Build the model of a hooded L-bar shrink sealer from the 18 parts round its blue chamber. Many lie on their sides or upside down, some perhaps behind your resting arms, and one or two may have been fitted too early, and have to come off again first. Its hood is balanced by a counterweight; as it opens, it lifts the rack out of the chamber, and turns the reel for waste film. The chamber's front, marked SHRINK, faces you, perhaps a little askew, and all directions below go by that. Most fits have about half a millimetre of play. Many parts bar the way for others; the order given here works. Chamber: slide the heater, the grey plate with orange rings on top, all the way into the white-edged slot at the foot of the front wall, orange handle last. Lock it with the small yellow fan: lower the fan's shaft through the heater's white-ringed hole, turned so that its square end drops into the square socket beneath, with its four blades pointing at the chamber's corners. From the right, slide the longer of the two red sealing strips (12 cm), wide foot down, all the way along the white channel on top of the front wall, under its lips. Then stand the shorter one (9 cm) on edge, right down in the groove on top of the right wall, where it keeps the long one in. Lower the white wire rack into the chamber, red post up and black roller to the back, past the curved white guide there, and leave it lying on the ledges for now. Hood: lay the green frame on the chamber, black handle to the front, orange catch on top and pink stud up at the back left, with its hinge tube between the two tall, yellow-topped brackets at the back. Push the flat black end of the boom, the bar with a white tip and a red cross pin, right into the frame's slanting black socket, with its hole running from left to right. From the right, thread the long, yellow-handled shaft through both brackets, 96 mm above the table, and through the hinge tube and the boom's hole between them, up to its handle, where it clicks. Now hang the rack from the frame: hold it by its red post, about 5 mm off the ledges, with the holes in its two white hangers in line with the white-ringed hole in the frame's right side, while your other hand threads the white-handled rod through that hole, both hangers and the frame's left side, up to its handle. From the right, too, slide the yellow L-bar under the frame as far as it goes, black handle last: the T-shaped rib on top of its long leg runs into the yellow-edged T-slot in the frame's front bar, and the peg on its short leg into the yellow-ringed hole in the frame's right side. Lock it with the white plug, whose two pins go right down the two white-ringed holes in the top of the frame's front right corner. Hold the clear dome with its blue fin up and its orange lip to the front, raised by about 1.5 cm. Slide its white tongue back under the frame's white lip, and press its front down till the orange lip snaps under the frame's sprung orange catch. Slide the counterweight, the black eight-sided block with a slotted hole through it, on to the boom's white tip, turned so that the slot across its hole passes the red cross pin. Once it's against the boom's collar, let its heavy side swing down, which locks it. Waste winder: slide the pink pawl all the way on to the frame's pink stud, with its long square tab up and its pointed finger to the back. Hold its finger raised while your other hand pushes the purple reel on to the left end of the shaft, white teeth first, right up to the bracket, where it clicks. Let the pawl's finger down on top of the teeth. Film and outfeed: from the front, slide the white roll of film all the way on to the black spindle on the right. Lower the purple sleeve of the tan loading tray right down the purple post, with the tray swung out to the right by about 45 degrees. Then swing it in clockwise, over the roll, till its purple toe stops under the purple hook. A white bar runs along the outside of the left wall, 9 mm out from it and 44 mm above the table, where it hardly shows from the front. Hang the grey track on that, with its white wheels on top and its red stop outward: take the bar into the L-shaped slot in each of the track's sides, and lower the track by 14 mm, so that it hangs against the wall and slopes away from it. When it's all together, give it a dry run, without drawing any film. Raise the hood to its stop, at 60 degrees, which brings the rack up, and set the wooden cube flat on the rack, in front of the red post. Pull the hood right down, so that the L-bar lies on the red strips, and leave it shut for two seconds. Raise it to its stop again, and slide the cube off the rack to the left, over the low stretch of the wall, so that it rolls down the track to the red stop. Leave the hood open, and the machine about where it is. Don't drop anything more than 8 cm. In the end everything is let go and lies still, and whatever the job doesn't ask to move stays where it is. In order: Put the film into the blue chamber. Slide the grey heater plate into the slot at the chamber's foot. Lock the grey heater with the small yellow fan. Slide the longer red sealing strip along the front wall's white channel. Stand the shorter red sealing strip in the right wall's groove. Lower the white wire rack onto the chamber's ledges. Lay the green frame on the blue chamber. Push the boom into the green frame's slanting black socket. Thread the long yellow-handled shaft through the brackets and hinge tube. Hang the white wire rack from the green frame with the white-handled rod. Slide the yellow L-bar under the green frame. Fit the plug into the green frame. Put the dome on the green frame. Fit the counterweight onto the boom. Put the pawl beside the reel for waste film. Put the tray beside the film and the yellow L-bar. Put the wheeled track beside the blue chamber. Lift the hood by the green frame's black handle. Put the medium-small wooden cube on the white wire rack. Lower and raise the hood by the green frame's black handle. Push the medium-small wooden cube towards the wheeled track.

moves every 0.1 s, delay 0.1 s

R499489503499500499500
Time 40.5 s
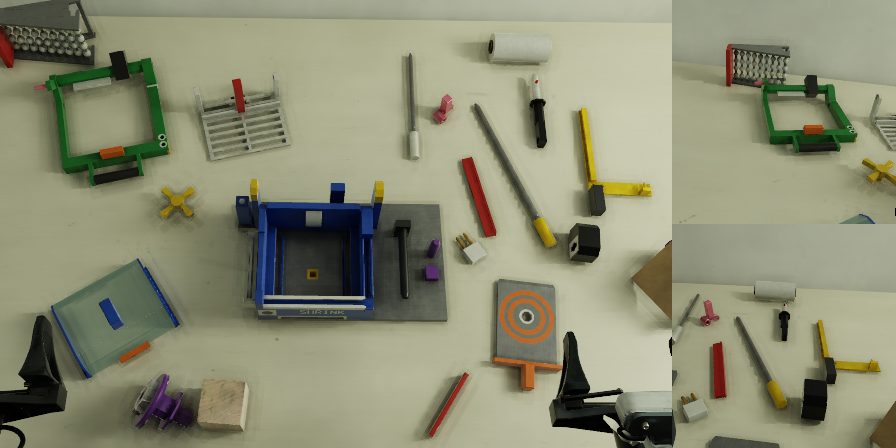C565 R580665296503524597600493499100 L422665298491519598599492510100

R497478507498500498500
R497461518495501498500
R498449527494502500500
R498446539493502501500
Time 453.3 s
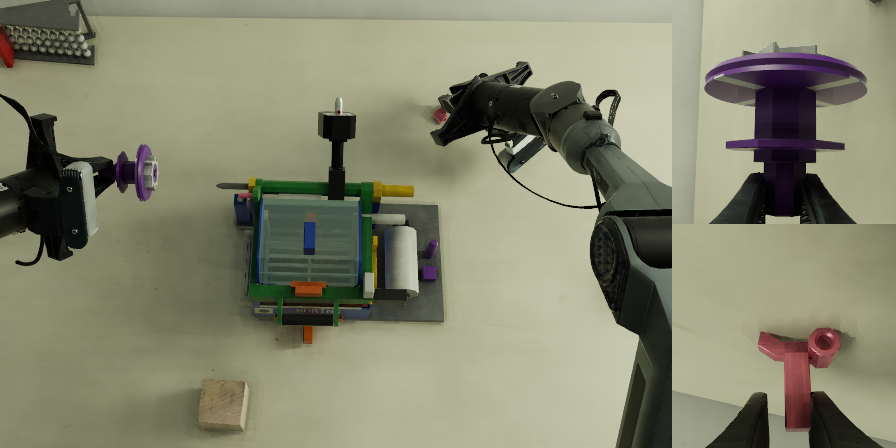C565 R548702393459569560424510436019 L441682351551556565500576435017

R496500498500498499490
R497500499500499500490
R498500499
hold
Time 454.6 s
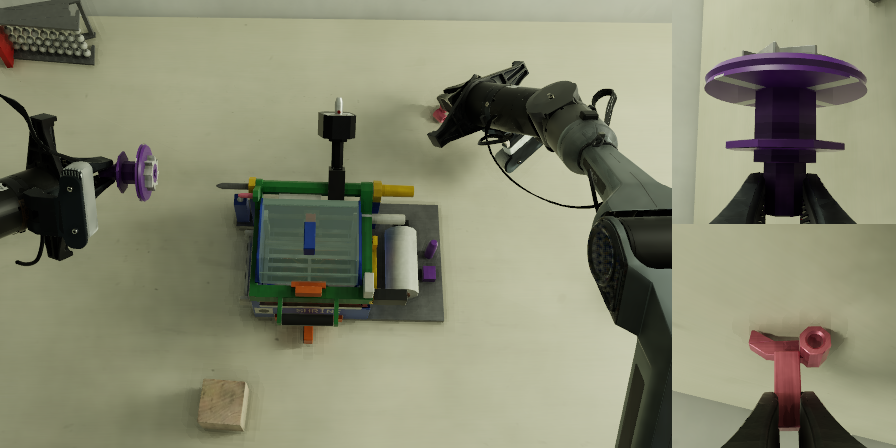C565 R547703392459569559425511435011 L441682351551556565500576435017

R500469499
R500458499
R500465501
R500476501
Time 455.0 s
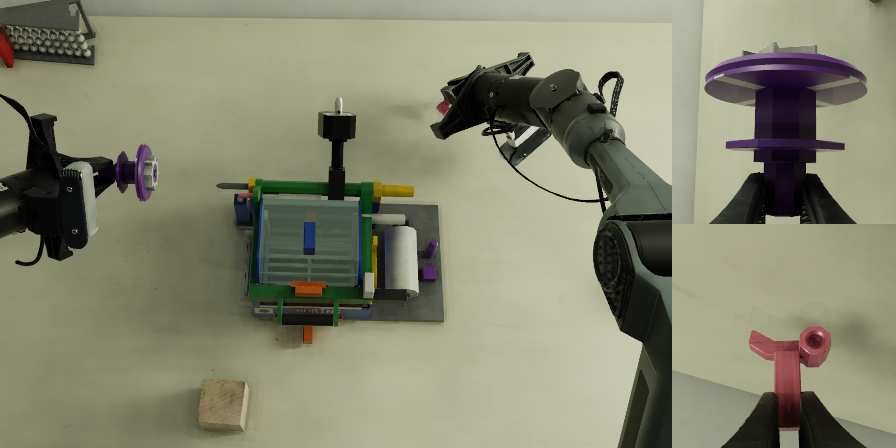C565 R548694392460570559424511436011 L441682351551556565500576435017

R500487501
R499492501
R500492501
R500492501
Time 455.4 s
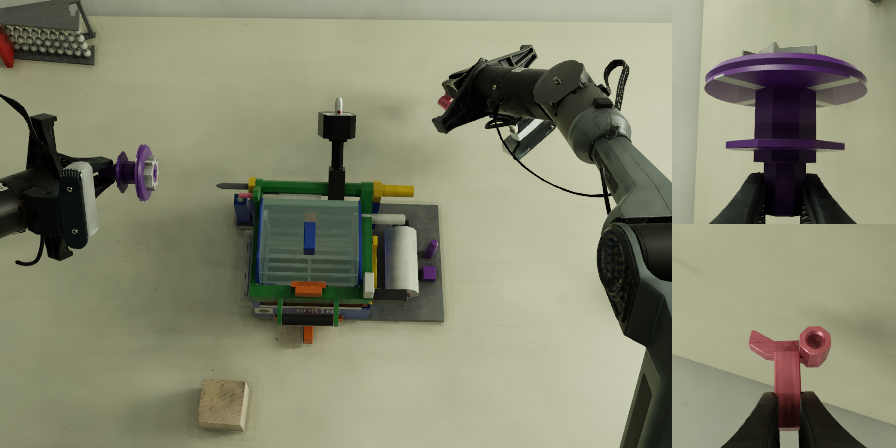C565 R547693392460570559424510435011 L441682351551556565500576435017

R500493501
R500494501
R500496501
hold
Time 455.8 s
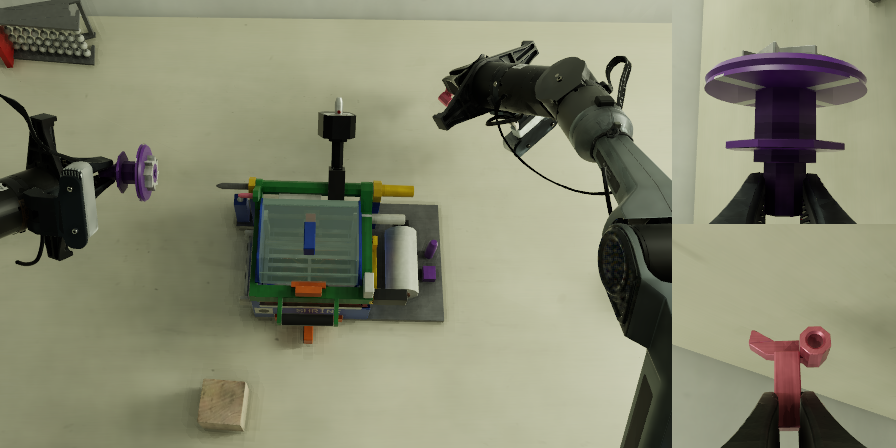C565 R547691392459569559425511435011 L441682351551556565500576435017

hold
hold
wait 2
R493491499502498500490
R485482498504496499490
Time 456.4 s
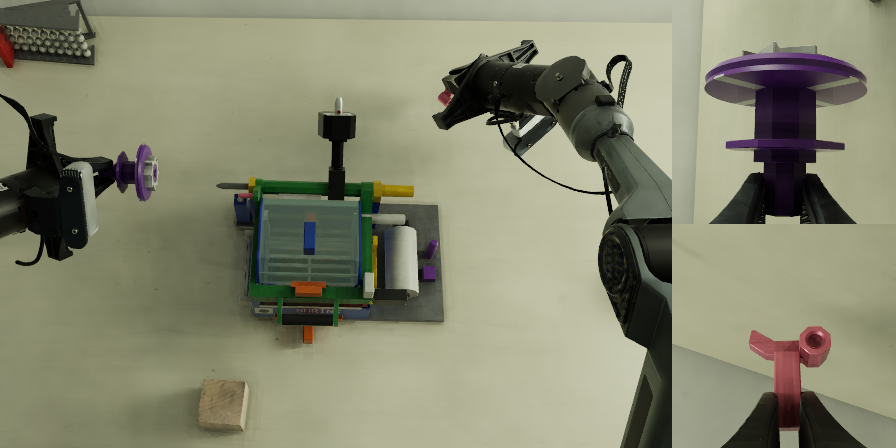C565 R547691392459569559425511435011 L441682351551556565500576435017

R472467493508493499490
R460455489510490498490
R455450484511488498490
R454451481511488498490
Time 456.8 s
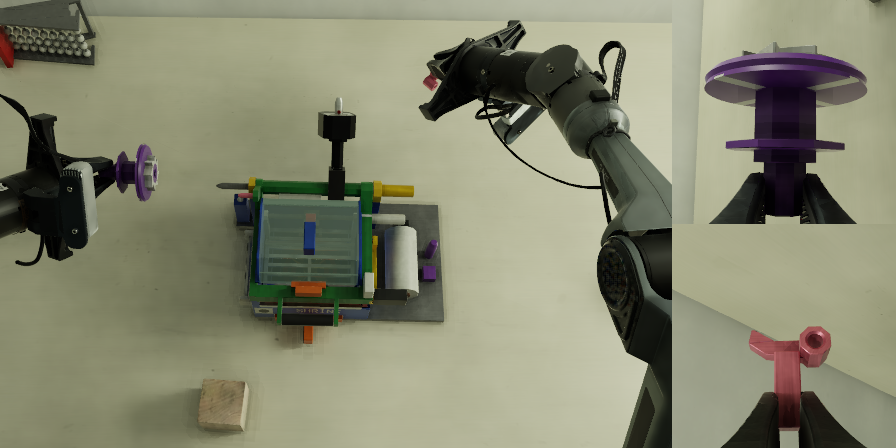C565 R534674390453562563432520429011 L441682351551556565500576435017

R455456477511488498490
R455459474510487498490
R454464470510487498490
R453467468509487498490
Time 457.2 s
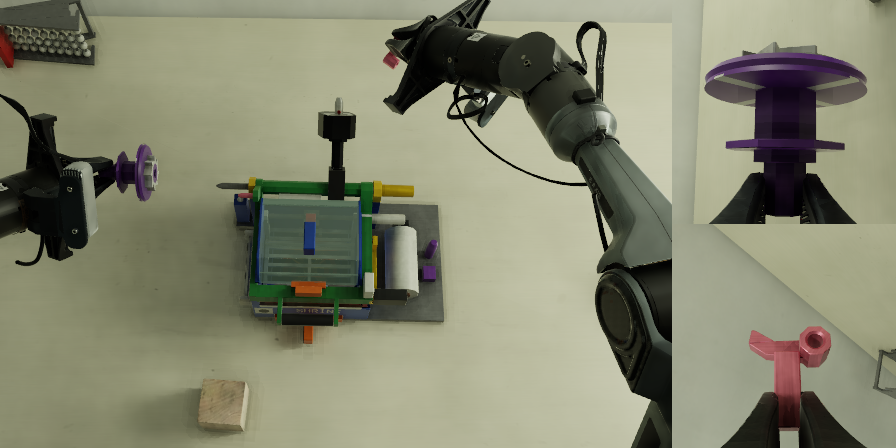C565 R521660383446556563442529424011 L441682351551556565500576435017

R456477468508487497490
R461485471506489497490
R466491474505490497490
R478497483503494498490
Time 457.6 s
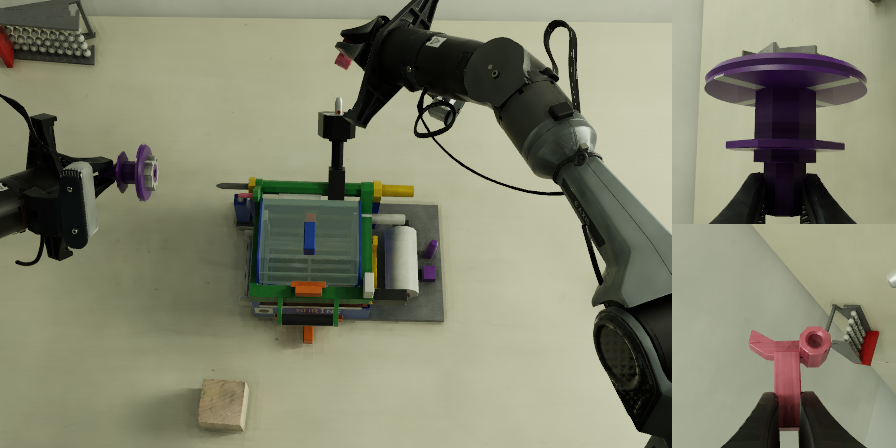C565 R505652372437552558454536419011 L441682351551556565500576435017

R478501483503493497490
R474505480503492497490
R469506475503490496490
R476506481502493497490
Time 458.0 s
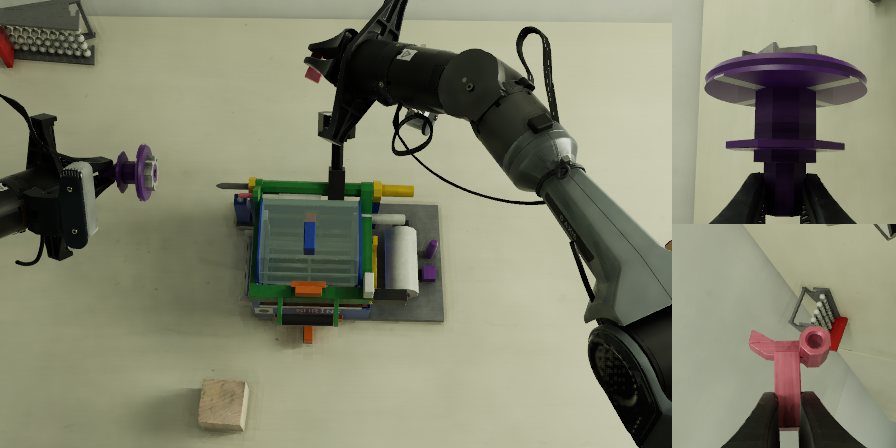C565 R498652366434552554462539416011 L441682351551556565500576435017

R477509482501493497490
R476515480501493496490
R472519477501491495490
R478518482501493496490
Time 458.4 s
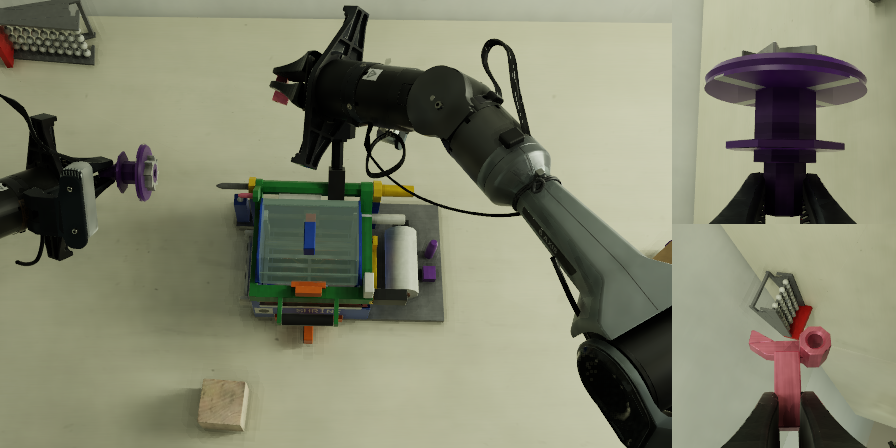C565 R489653359430554548471540413011 L441682351551556565500576435017

R478521483500493496490
R478527482499493495490
R475533479498492494490
R481530484499494495490
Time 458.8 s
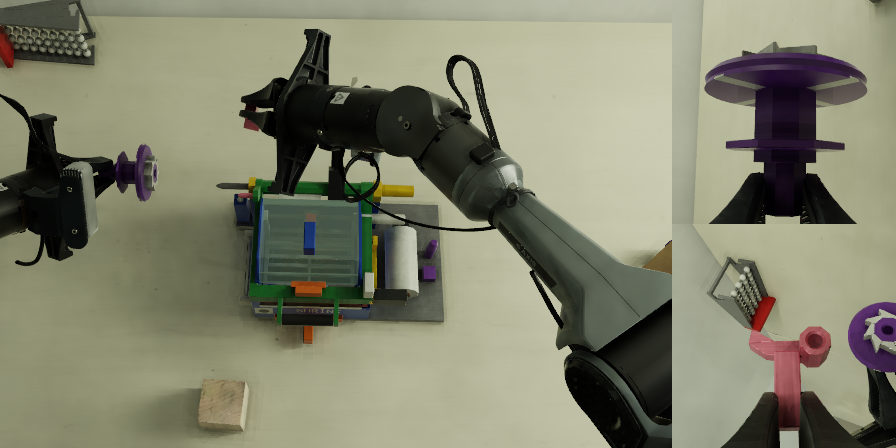C565 R481657352428556541481540411011 L441682351551556565500576435017

R482531484499494495490
R484530485499495495490
R485529486499495495490
R487528488499496496490
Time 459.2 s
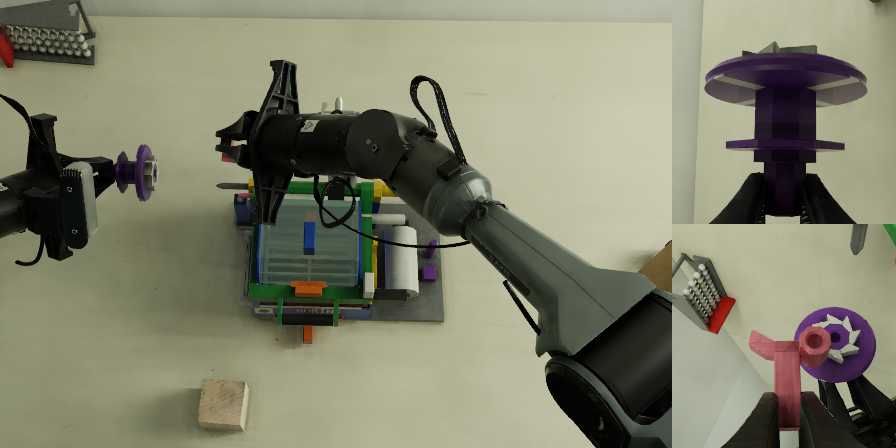C565 R476663346427559535489540409011 L441682351551556565500576435017

R489525489499496496490
R493521494499498497490
R498520497
R501520499
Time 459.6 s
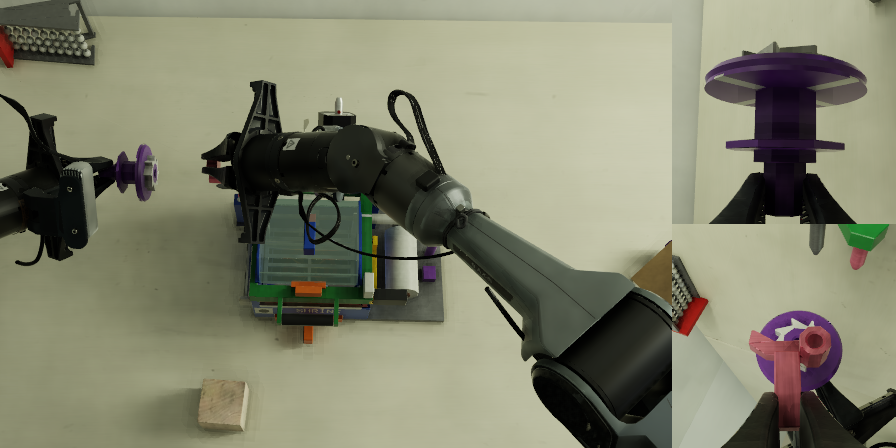C565 R473667343427561531494540408011 L441682351551556565500576435017

R502521500499500498490
R503520501
R503520501
R503520500
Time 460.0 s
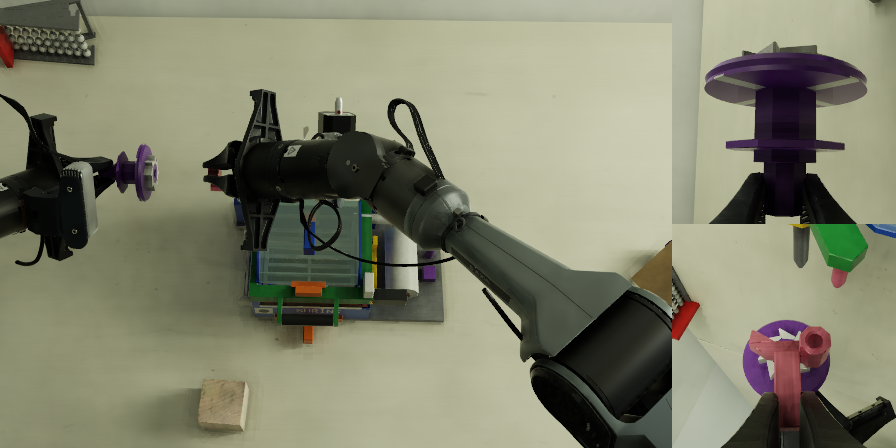C565 R473670341427562530495539408011 L441682351551556565500576435017

R503519501
R502516502
R502513503
R501512503
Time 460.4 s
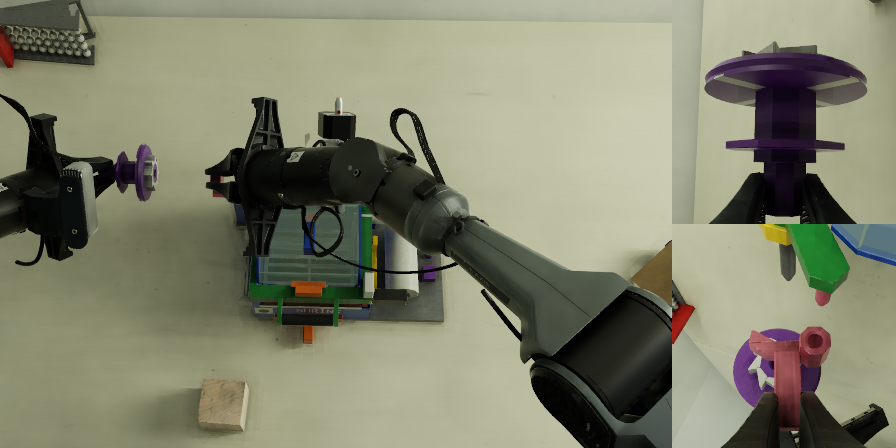C565 R473671341427562530495539408011 L441682351551556565500576435017

R501512502
R501512502
R502512503
R502511502
R501507501
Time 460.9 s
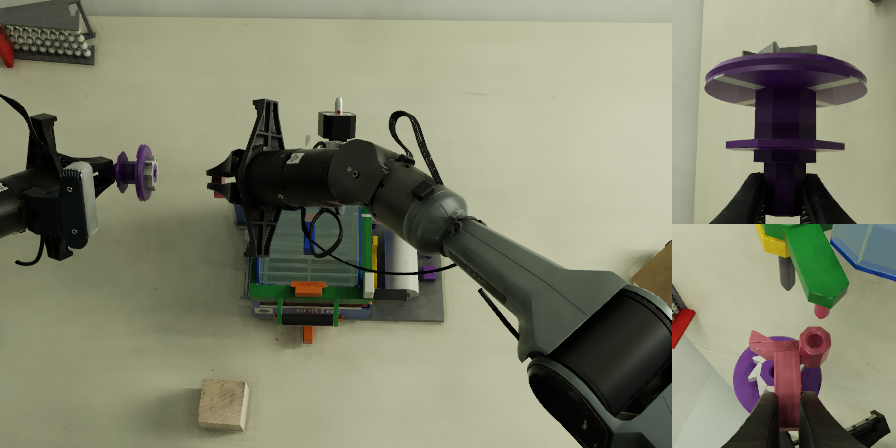C565 R474674341428563530495539408011 L441682351551556565500576435017

R500503500
hold
hold
hold
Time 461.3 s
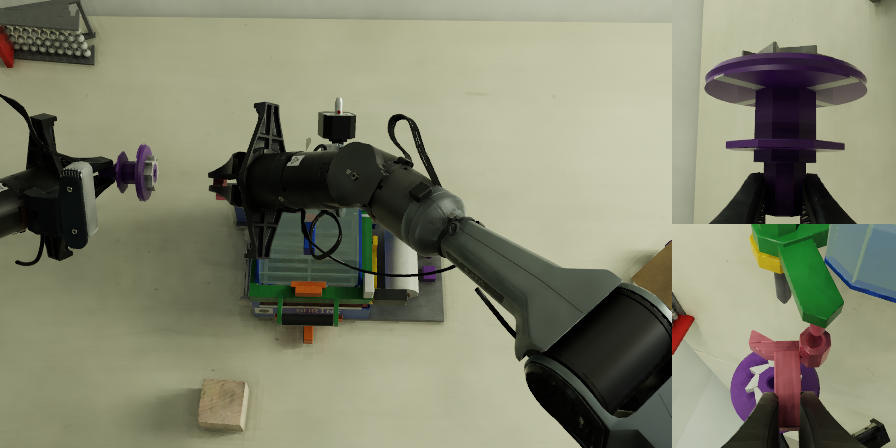C565 R474674342428563531495539408011 L441682351551556565500576435017

hold
R501499500500499499490
R502499500
R504498499
R505498498
R507498499
R508498499
R508496500
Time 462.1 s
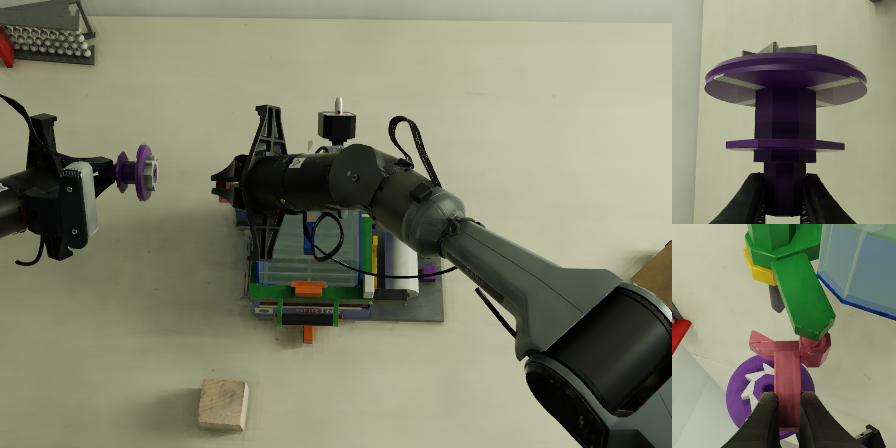C565 R475676342429564530496539408011 L441682351551556565500576435017

R506494500
R508493499
R509493499
R508492498
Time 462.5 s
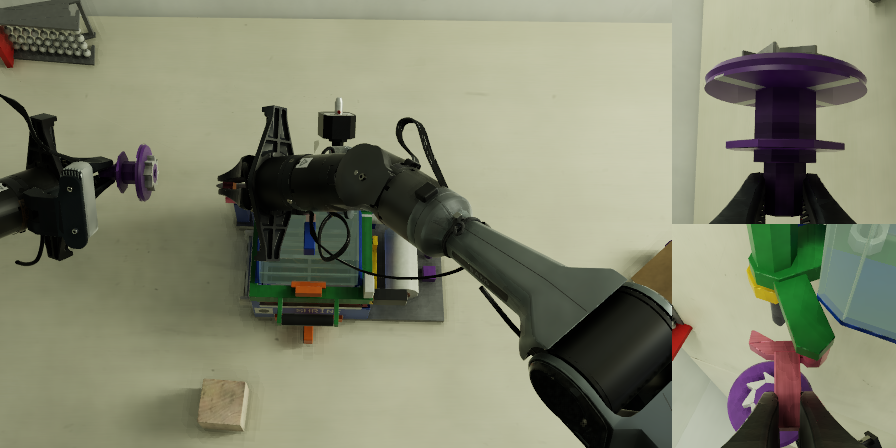C565 R477677342429564530496539408011 L441682351551556565500576435017

R508491499
R507491499
R508491498
R508491498
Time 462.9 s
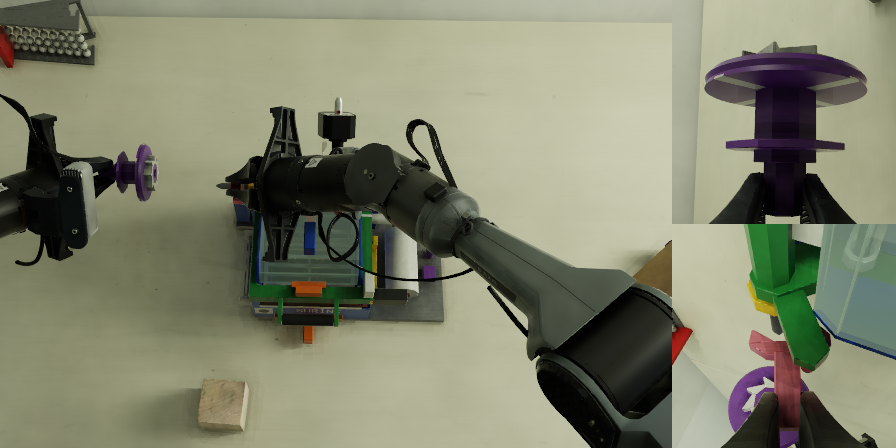C565 R479677342430564530496539408011 L441682351551556565500576435017

R506491499
R504491499
R502491499
R502491498
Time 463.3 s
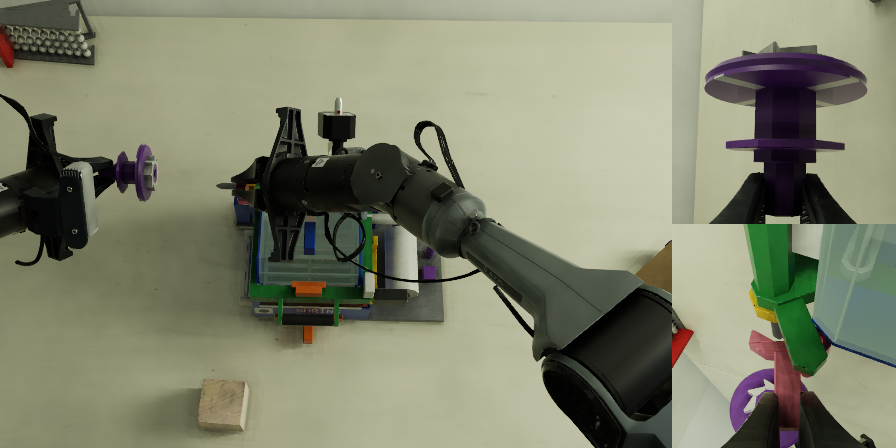C565 R480676342430564530496539408011 L441682351551556565500576435017

R502491498
R502491499
R502492499
R501492500
R500500500500500500490
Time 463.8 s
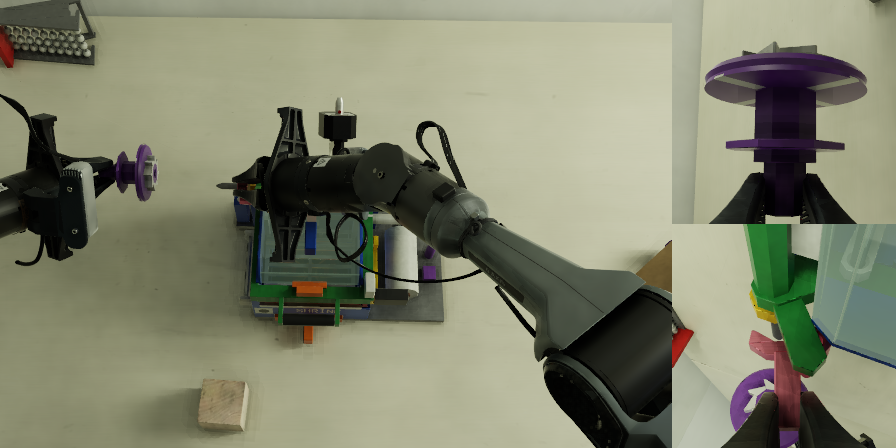C565 R481676341429564530496539408011 L441682351551556565500576435017

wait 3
R497501500
R493502500
R489501500
R484501500
R482501501
R480500499
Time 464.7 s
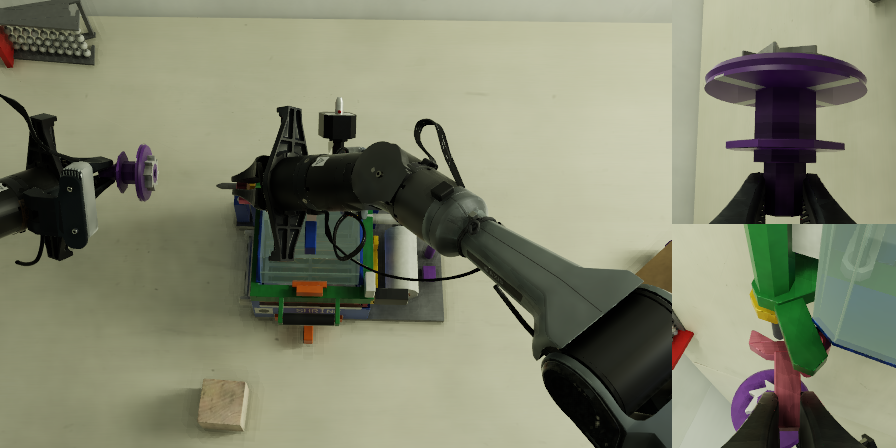C565 R479676342430565530495538407011 L441682351551556565500576435017

R481501499
R484496498
R486492497501499501490
R490494499
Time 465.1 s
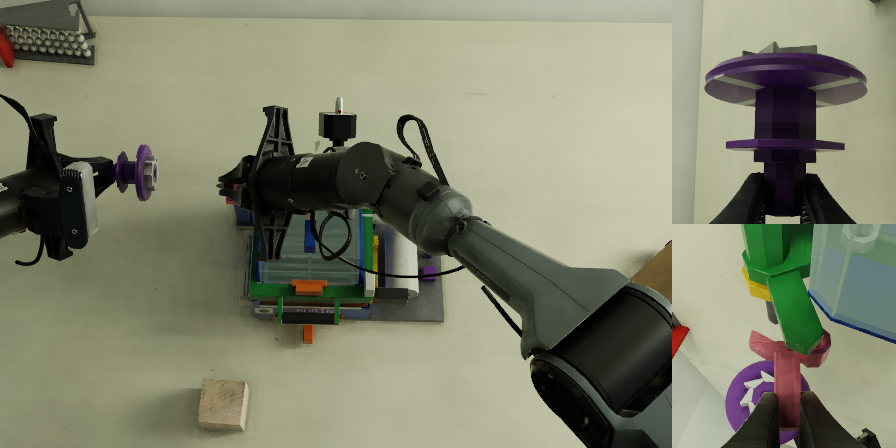C565 R475674341429564529496538407011 L441682351551556565500576435017

R493497500
R495502500
R495504499
R495504499
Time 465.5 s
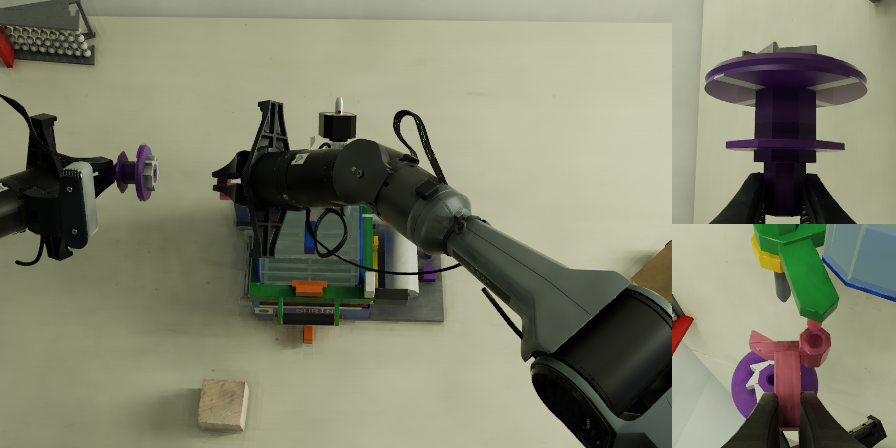C565 R475673341429563530495538408011 L441682351551556565500576435017

R495504499
R496505499
R497505499
R498506500
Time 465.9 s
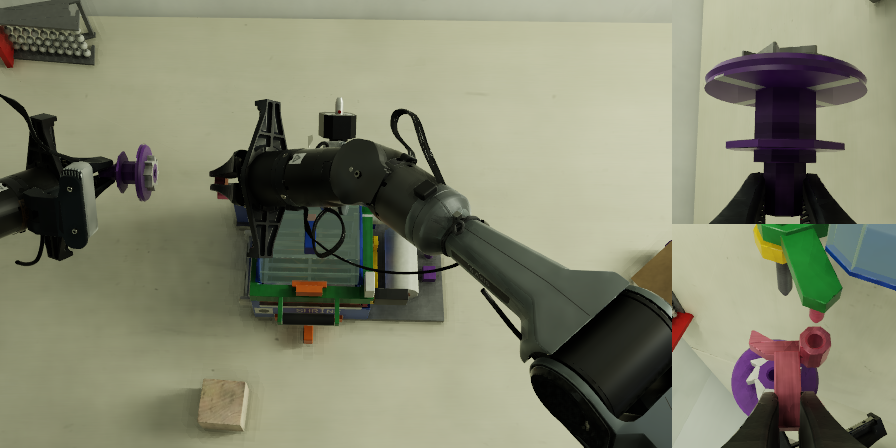C565 R474673341428563530496539408011 L441682351551556565500576435017

R499505501
R500504502
R500502502
R500500501
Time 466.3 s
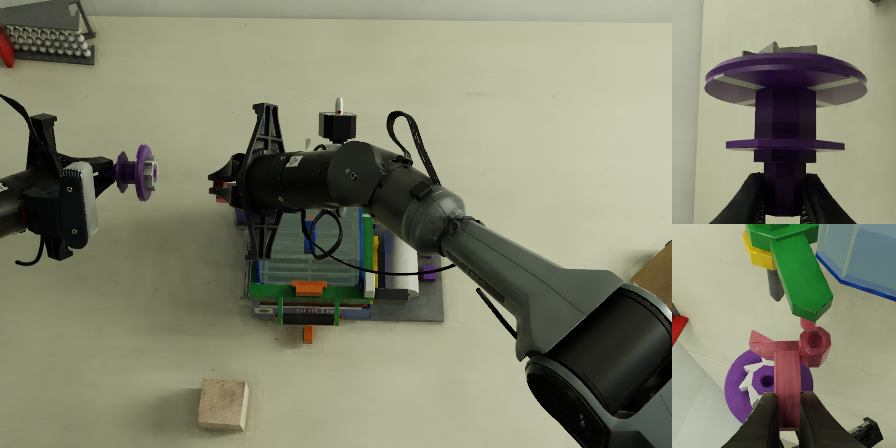C565 R474674341429564529496538408011 L441682351551556565500576435017

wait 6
R502499502
R503499503
R505499503500501500490
R507499502
R508500502
R510500502
R510500502
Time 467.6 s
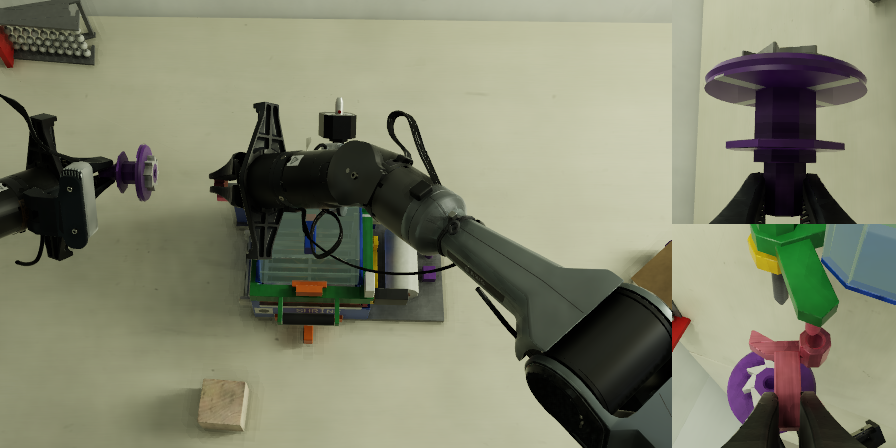C565 R475675341429564530496539408011 L441682351551556565500576435017

R509499502
R510498501
R512498500
R513498499
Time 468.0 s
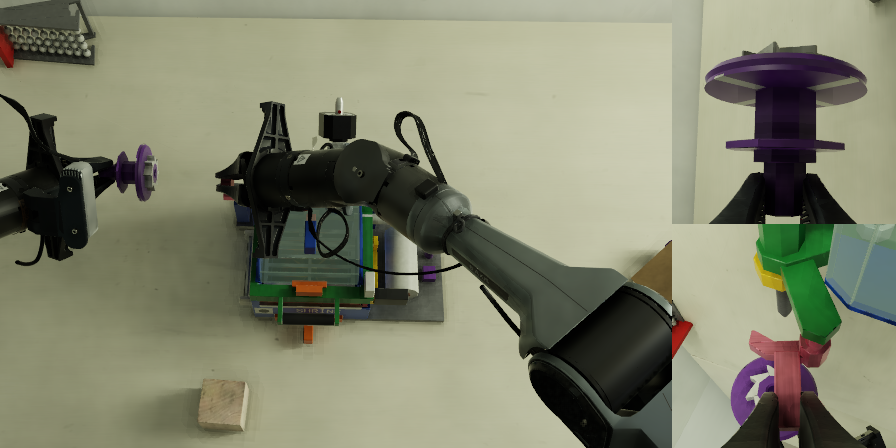C565 R476675342429564530496539408011 L441682351551556565500576435017

R514498499
R515499500
R514501500
R511501500
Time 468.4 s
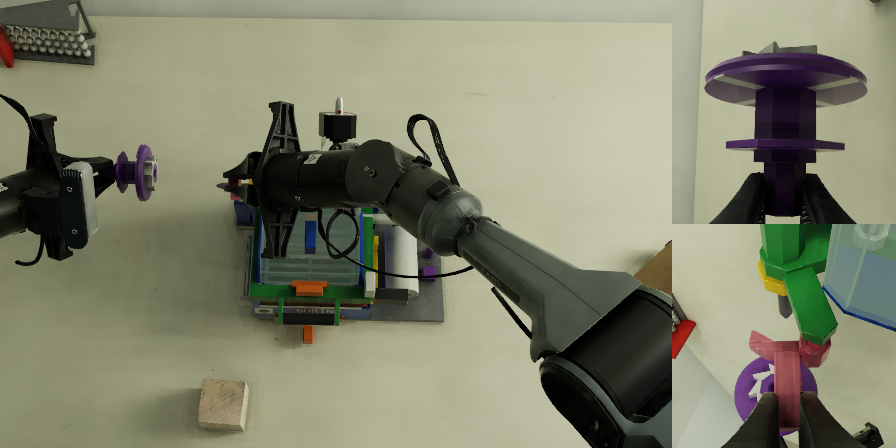C565 R479674342429563531495539408011 L441682351551556565500576435017

R509501500
R507501499
R507501499
R507501499
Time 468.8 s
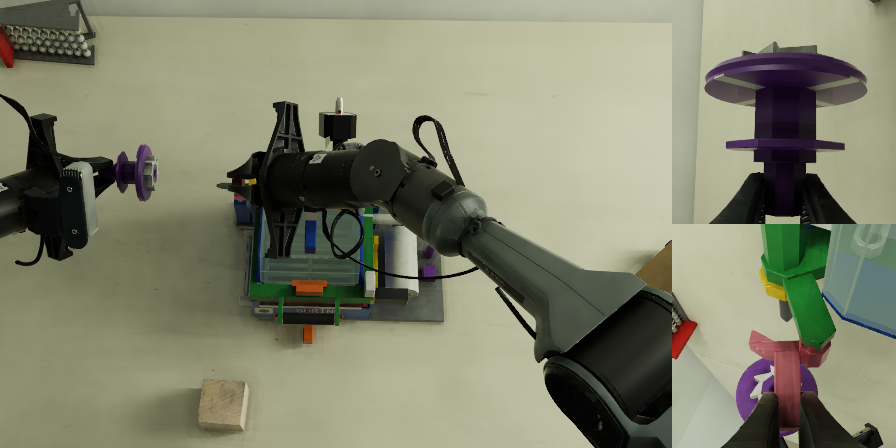C565 R479674342429563531495539408011 L441682351551556565500576435017

R506501500
R505501500
R503501499
R502501499
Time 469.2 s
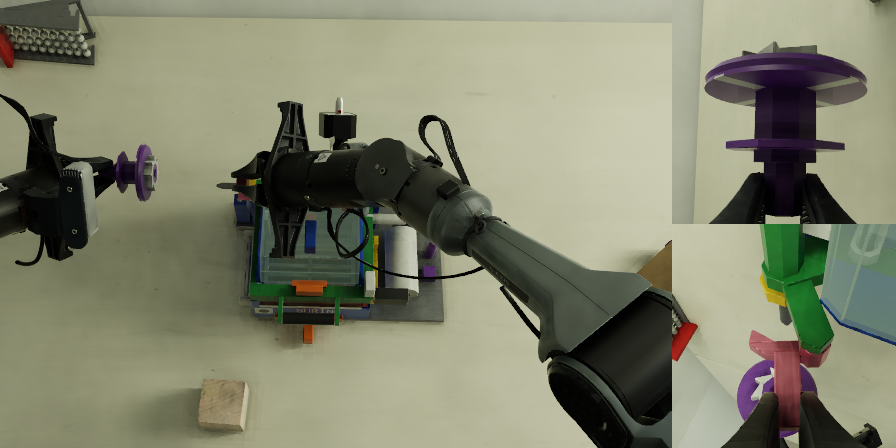C565 R481674342429563530495539408011 L441682351551556565500576435017

hold
hold
hold
hold
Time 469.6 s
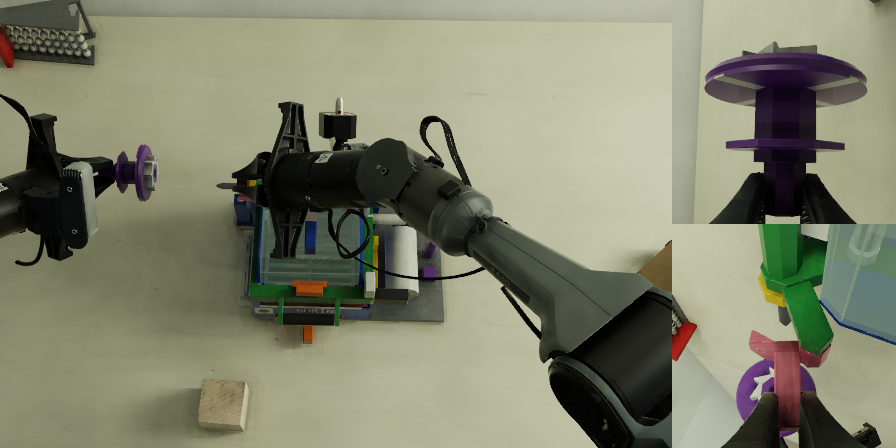C565 R481674342429563530495539408011 L441682351551556565500576435017

L513506499
L523511499
L528514499500500499490
L520511498
L516509499
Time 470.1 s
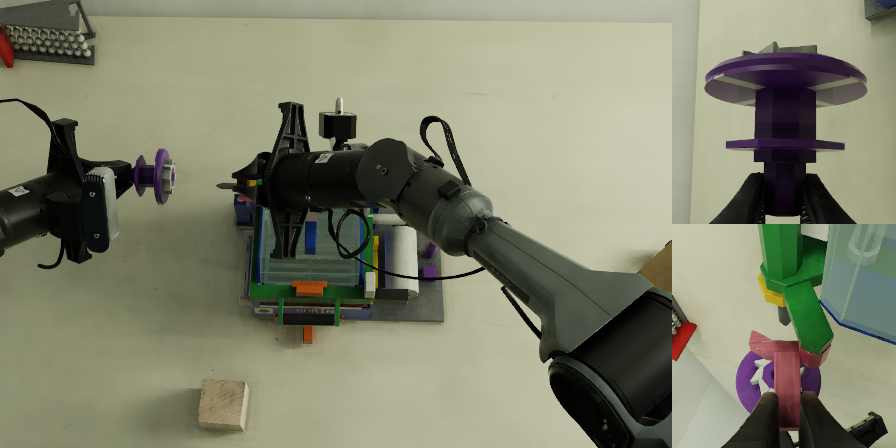C565 R481674341429563530495539408011 L447685351551556565500576435017

L515508499
L517508498
L515508497
L510506497
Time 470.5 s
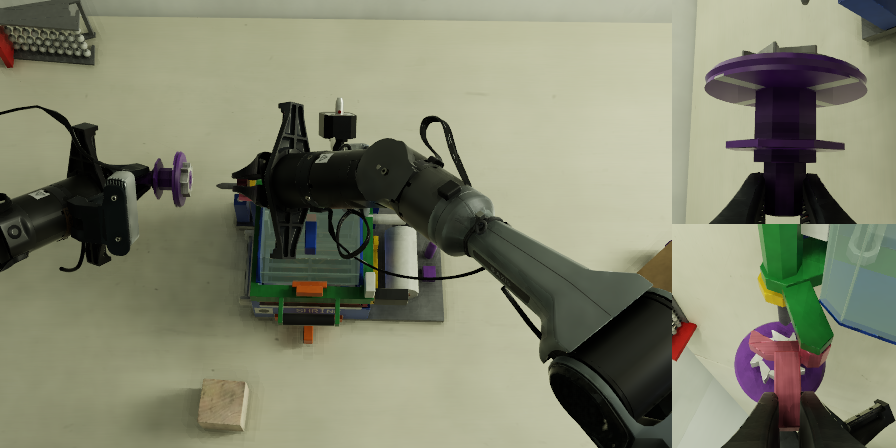C565 R481674341429563530495539408011 L452686351551556566500576435017

L508505498
L508505498
L510506498
L510506497
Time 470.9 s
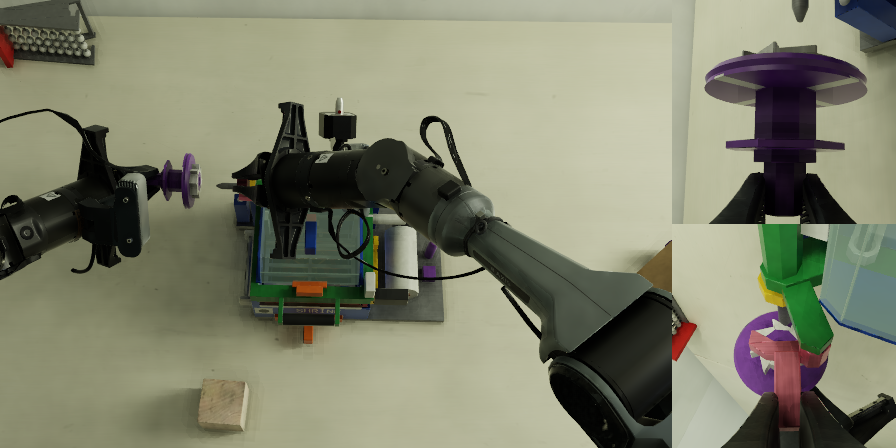C565 R481674341429563530495539408011 L454687351551556566500576435017

L510506497
L507505497
L504504497
L502503497
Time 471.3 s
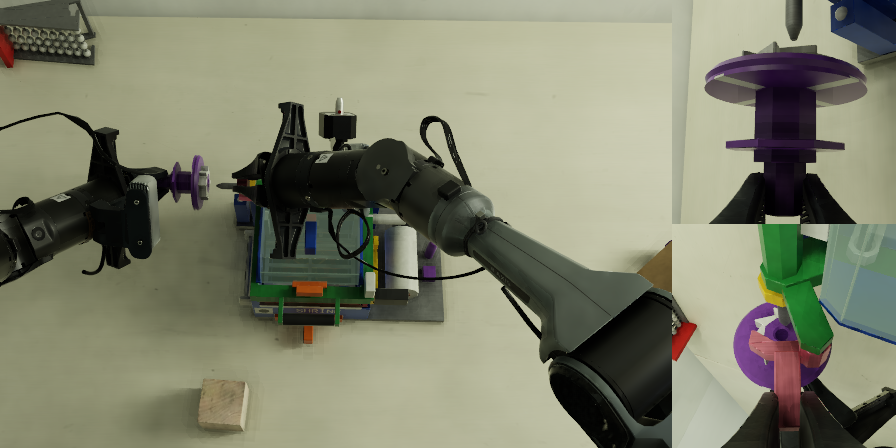C565 R481674341429563530495539408011 L456688351551556566500576435017

L502503497
L502503497
L502503497
L502503498
L501502499
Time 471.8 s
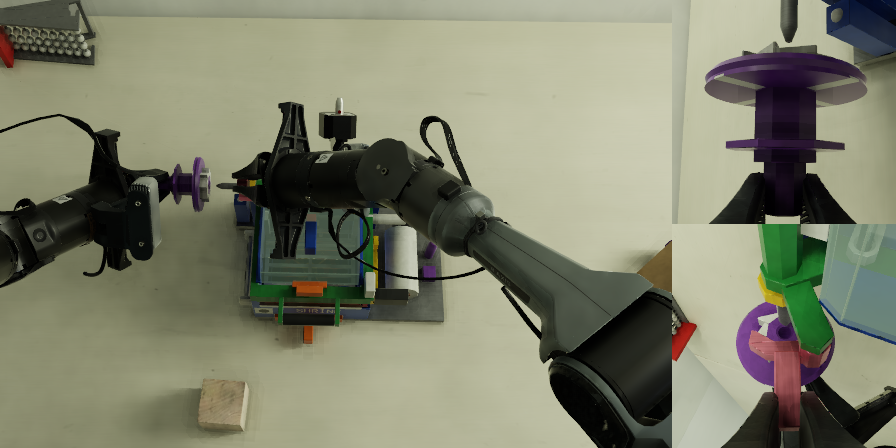C565 R481674341429563530495539408011 L456688350551556565500576435017

hold
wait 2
L502499500
L503499501499501499490
L505499501
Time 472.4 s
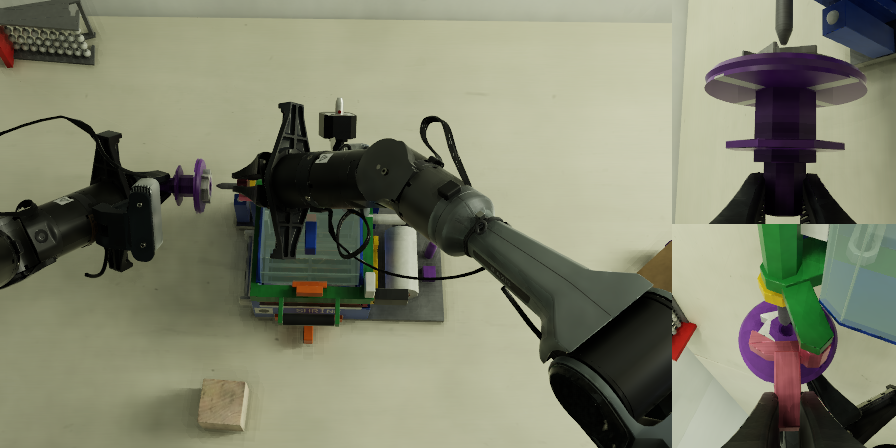C565 R481674341429563530495539408011 L456689350551556565501575434017

L506498502
L507497502
L507497502
L506497502
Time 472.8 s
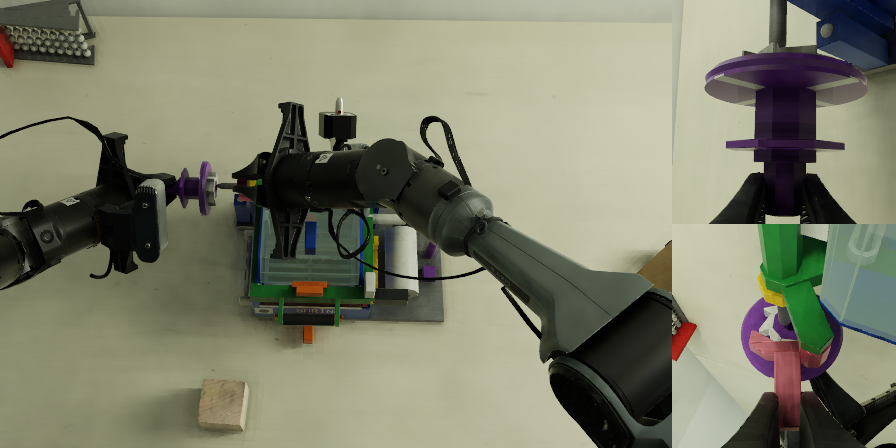C565 R481674341429563530495539408011 L458689350551557564501575433017

L506496501
L508496501
L510496501
L512496501
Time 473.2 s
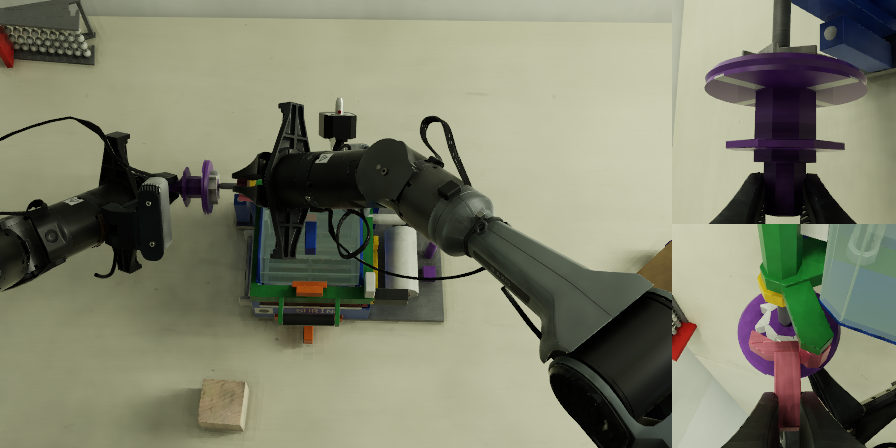C565 R481674341429563530495539408011 L460689350551557565502574433017

L512497501
L511498501
L510499501
L510499501
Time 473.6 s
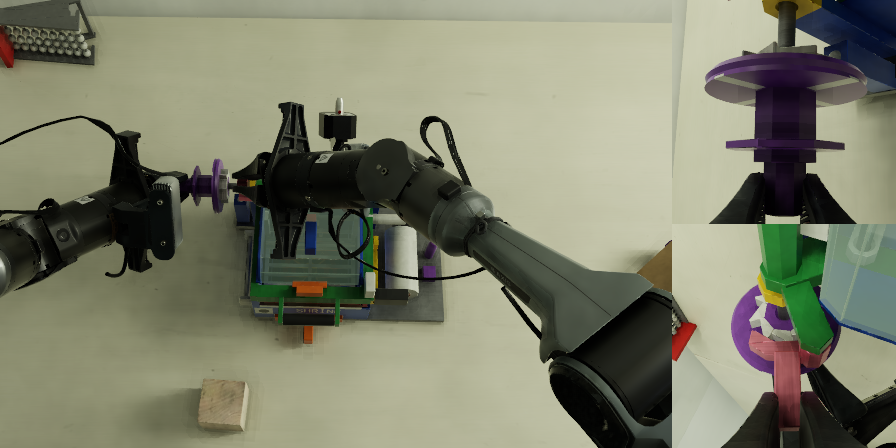C565 R481674341429563530495539408011 L463689350551556565502575433017

L509499501
L510499501
L510499501
L510499501
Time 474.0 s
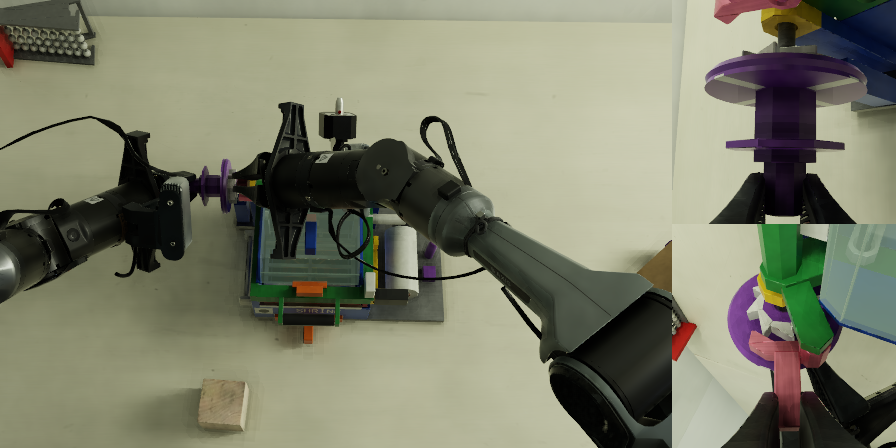C565 R481674341429563530495539408011 L465689350551556565502575434017

L510499501
L510499501
L510499501
L510499501
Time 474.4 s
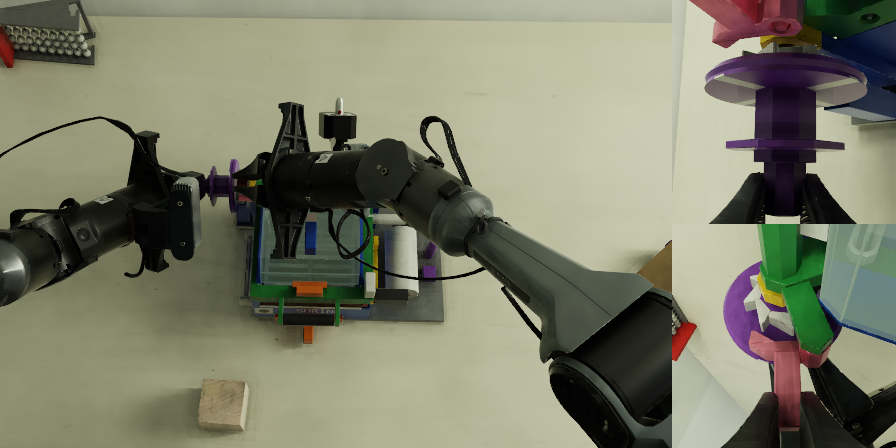C565 R481674341429563530495539408011 L467688350551557565501575434017

L508499501
L504500501
L504499501
L504499501
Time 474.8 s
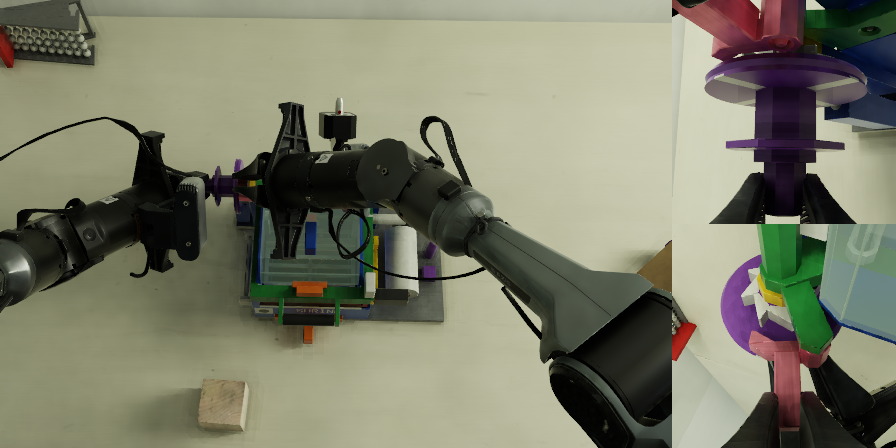C565 R481674341429563530495539408011 L468688350551557565501575434017

L504499501
L504499501
L500500500500500500490
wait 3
L500500500500500500515
L500500500500500500515
L500500500500500500512
hold
L498499501
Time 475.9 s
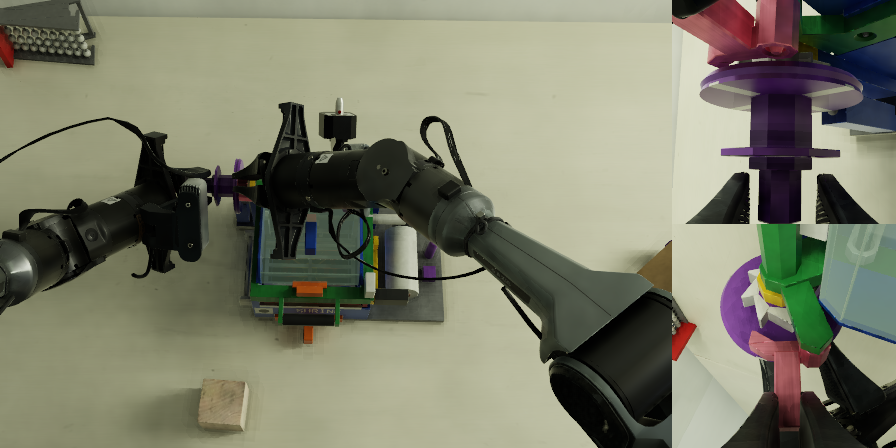C565 R481674341429563530495538408011 L469689350551557564501575434030

L498499501
L498499501
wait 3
R499500502495500500490
R498500504490499500490
R498499506486500500490
R498499506484499500490
R498500504489499500490
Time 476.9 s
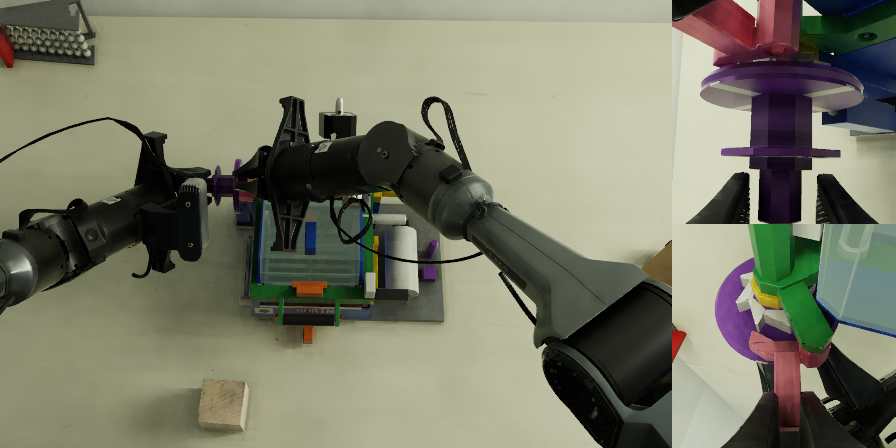C565 R481674342428566521495525403011 L469689350551557564501575433030

R498499503495499499490
R498499502
R498499503
R498499502
